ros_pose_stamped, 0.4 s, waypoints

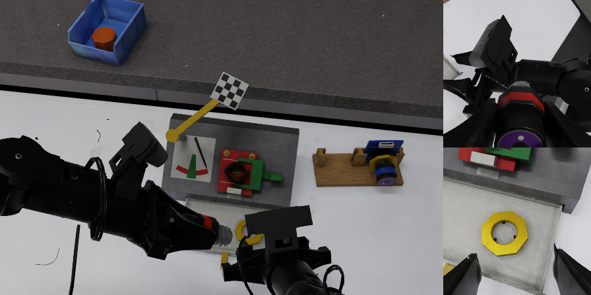R 343 -58 46, 66 28 -69, 36 -93 -3, 56. L 261 25 237, 15 -83 -53, -68 -47 55, 34. Camera 18 -46 758, 57 10 -81, 18 -98 0
right_pose: {position: {x: 0.3429, y: -0.0577, z: 0.0457}, orientation: {x: -0.906, y: -0.160, z: -0.382, w: 0.086}}
right_gripper: {position: 0.0563}
left_pose: {position: {x: 0.2612, y: 0.0248, z: 0.2366}, orientation: {x: 0.825, y: -0.294, z: 0.238, w: 0.421}}
left_gripper: {position: 0.0339}

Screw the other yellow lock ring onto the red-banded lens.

right_pose: {position: {x: 0.3416, y: -0.0464, z: 0.0519}, orientation: {x: -0.894, y: -0.203, z: -0.389, w: 0.089}}
right_gripper: {position: 0.0570}
left_pose: {position: {x: 0.2612, y: 0.0248, z: 0.2366}, orientation: {x: 0.826, y: -0.293, z: 0.237, w: 0.420}}
left_gripper: {position: 0.0000}
